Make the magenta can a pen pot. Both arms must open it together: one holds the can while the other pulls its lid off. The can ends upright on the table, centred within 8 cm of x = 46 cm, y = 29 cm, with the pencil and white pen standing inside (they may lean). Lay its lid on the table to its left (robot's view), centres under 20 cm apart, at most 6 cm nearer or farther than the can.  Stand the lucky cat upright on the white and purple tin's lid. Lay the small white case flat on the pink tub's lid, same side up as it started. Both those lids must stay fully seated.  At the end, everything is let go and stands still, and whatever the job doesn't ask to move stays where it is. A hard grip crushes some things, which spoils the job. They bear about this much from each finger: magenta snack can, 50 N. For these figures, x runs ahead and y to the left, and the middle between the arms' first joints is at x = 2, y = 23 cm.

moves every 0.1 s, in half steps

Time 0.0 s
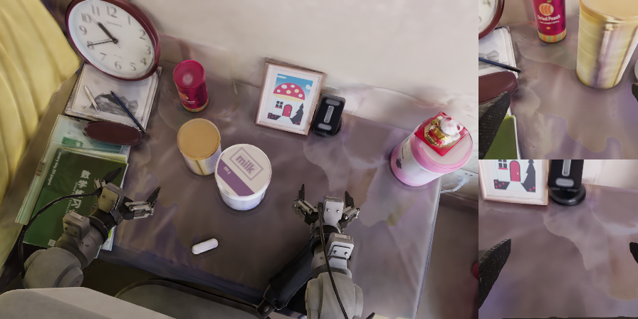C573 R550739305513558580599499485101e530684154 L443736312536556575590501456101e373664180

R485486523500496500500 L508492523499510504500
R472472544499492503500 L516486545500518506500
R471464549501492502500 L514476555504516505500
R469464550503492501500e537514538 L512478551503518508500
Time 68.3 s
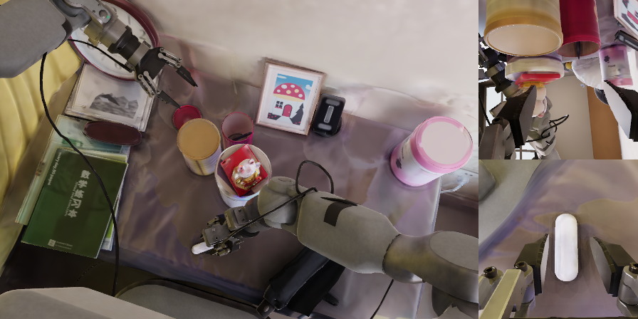C573 R475767271443580481467499594040e580653247 L471715350573550453554499584059e383634311

R501534496
R499532496
R499520498499500498460
R499508498499500498460
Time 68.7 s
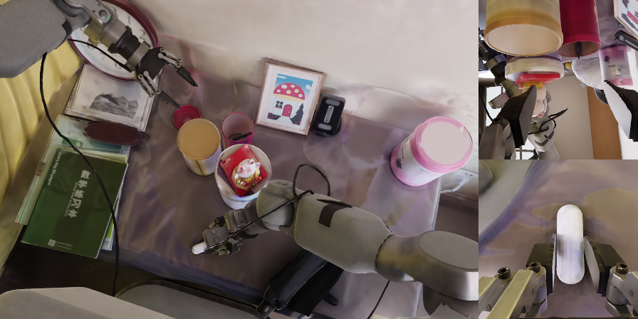C573 R475772270444580481467500594025e578656248 L471715350573550453554499584059e383634311

R500502500500500500473
R500500500500500500479
R500500500500500500479
R500500500500500500479
R503480501
R504460501
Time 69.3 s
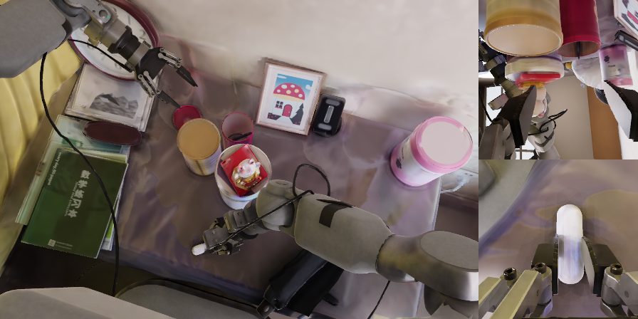C573 R475770270444581480467500594022e579655248 L471715350573550453554499584059e383634311

R502446506
R500446506
R498466505e513492489
R499486504e505502490
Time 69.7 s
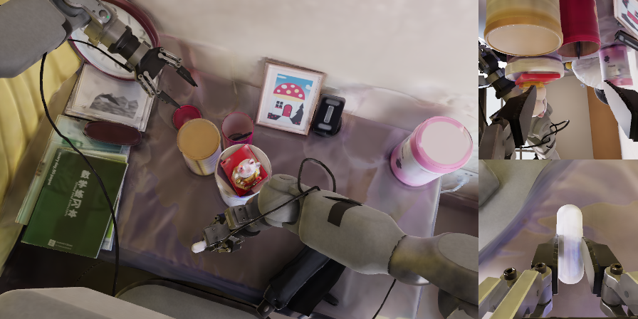C573 R476762271444581480467500594022e582651246 L471715350573550453554499584059e383634311

hold
hold
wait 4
R524486508503510501490
R550472516503520501490
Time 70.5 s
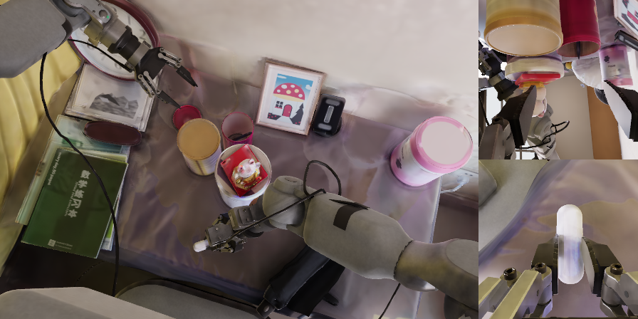C573 R479760272443580484471499596022e585650242 L471715350573550453554499584059e383634311

R562468518503522501490
R555466522503520503490
R557464522503522503490
R561464522505524502490
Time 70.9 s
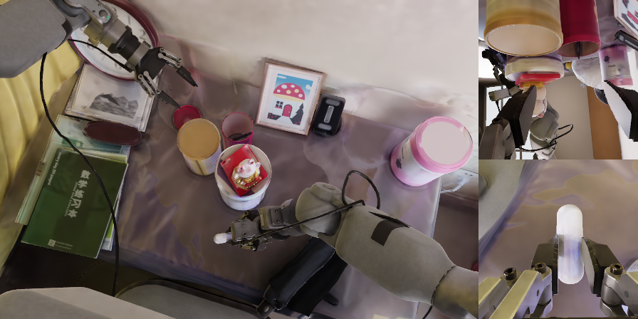C573 R492754276440580495487497599022e594643231 L471715350573550453554499584059e383634311

R540474515503516501490
R537476514501514502490
R548470521503518503490
R566468525504524501490e523474434
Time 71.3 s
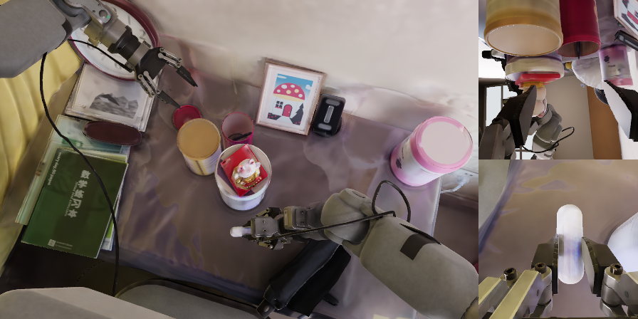C573 R502749279439579504500495600022e599638221 L471715350573550453554499584059e383634311

R540476517503516501490e513486455
R537478514501514502490
R549472516501518502490
R566470523503524501490
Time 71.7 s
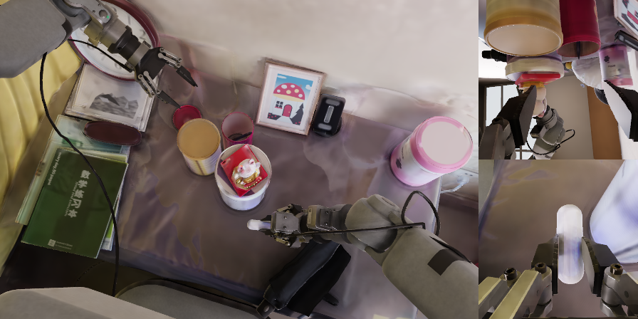C573 R512744282440579512513494599022e601634212 L471715350573550453554499584059e383634311

R543476518503516501490
R543478518503514501490
R551472524503518503490
R567472527503524501490
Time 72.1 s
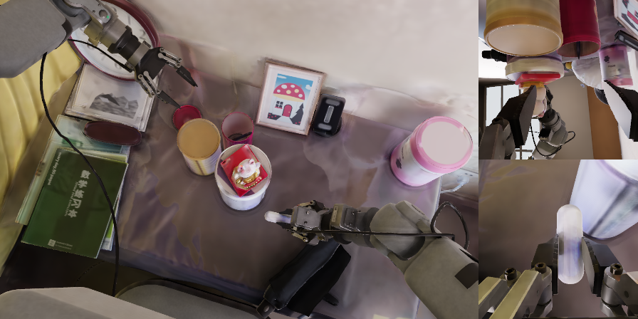C573 R523739286441578521526493596022e603629204 L471715350573550453554499584059e383634311

R545480520502516499490
R545480520502514499490
R553474523503518501490
R570472528503522501490
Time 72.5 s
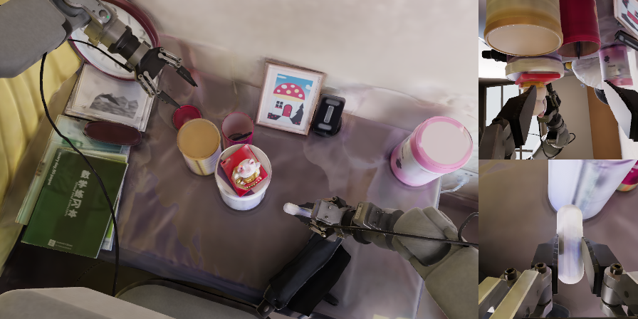C573 R533735289443577529537493592022e604625198 L471715350573550453554499584059e383634311

R546482521503516501490
R546482521502516499490
R556478524500518500490
R570474530500522500490
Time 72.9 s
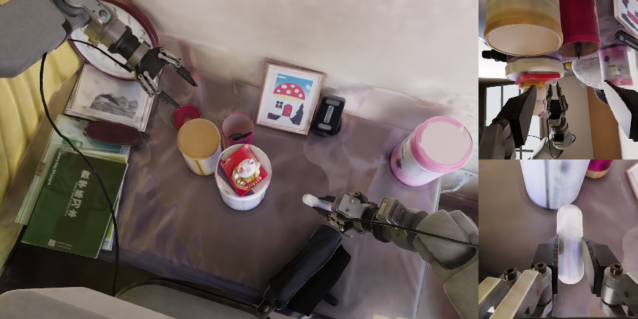C573 R543731294447577536549493587022e604622194 L471715350573550453554499584059e383634311

R551482522502516499490
R550486520502514499490
R558482526501518502490
R573478531500522500490
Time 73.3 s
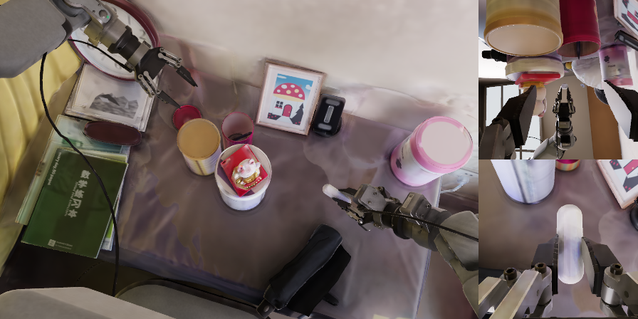C573 R554727298451576542559493581022e604621191 L471715350573550453554499584059e383634311

R551484522500516500490
R547486523500514500490
R559486527500518500490
R574480533500520500490e498504490
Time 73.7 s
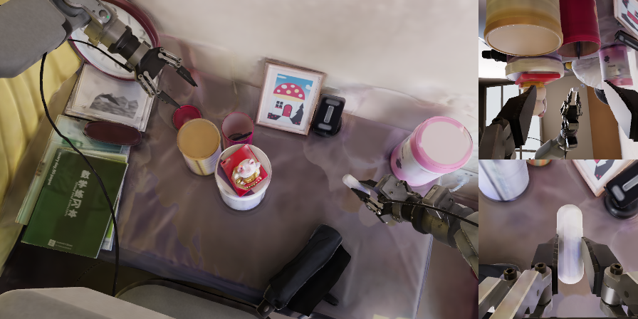C573 R565724302456576547568493573022e604620189 L471715350573550453554499584059e383634311

R552486521500514500490
R551492522500514500490
R558494526498518501490
R570488534498520501490
